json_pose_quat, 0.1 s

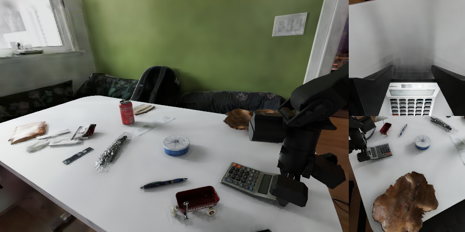R 241 182 17, 1 0 -100, -26 97 0, 68. Camera 156 582 378, 73 -56 -40, -62 -78 -5
{"arm": {"position": [0.241, 0.182, 0.017], "rotation": [0.004, -0.129, 0.992, 0.002], "gripper": 0.068}}

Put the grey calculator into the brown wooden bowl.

{"arm": {"position": [0.262, 0.175, 0.018], "rotation": [0.006, -0.213, 0.977, -0.001], "gripper": 0.070}}
